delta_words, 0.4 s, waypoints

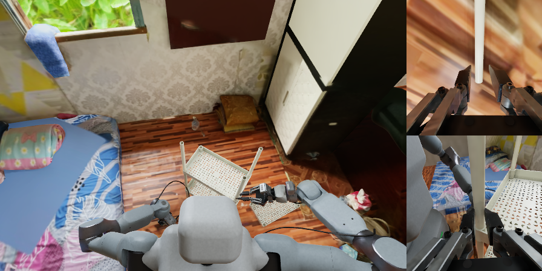R 177 1032 350, -94 34 4, 4 0 100, 14. L -199 1568 363, 0 100 0, -66 0 -75, 26. Camera 1624, 2 84 55, 100 -2 0

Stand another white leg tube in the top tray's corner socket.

R right 1 down 1 close 3 L left 2 down 25 tipaway 0 close 1
